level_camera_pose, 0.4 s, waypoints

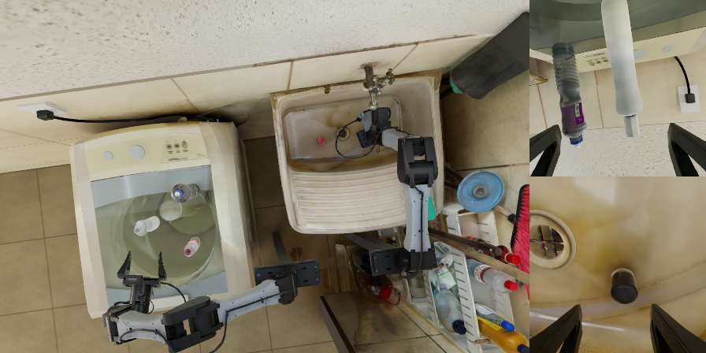R 424 1487 221, 0 99 14, 92 -6 39, 57. L -363 1139 -205, 0 37 93, -99 -14 5, 89. Camera 1379, 0 100 4, 100 0 0
R606872305500599514592494539057 L409785199500537593401486505089

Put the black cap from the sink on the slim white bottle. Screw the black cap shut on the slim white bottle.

R606872305500599514592494539058 L408787200493519598400501492088
